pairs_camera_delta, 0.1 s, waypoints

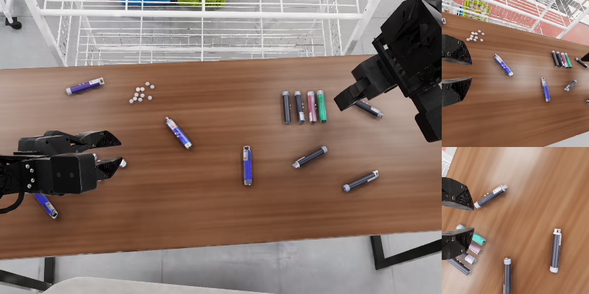R 235 -86 897, -13 21 97, -86 45 -21, 27. L -173 8 809, 50 -12 86, 5 99 11, 19. Camera 901, 5 -34 -94

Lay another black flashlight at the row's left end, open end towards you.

R: position x=+11 y=-1 z=-1 rotation rx=+0.2 ry=-0.8 rz=-3.5 grip=+1 | L: position x=+11 y=-2 z=-2 rotation rx=+3.8 ry=+0.9 rz=+3.9 grip=+1
